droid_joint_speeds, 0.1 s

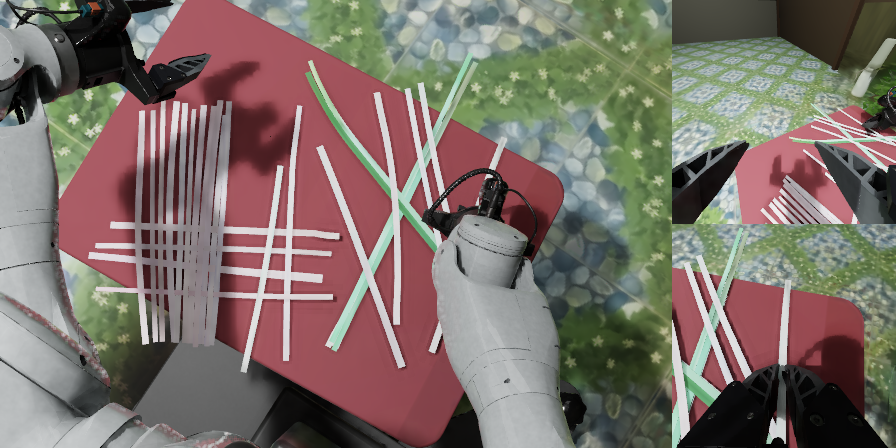R joints -65 -91 36 -40 48 27 -23, 427 3 12, 41 11 -90, 26 -97 0, 8. L joints 97 -82 -139 -94 23 15 -76, 363 414 257, 75 -30 -58, -37 -93 0, 79. Camera 127 36 1172, 16 11 -98, 56 -83 0

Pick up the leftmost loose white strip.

[-0.01, 0.00, 0.00, -0.02, -0.01, 0.00, -0.03, 0.99, 0.00, 0.00, 0.00, 0.00, 0.00, 0.00, 0.00, 0.00]
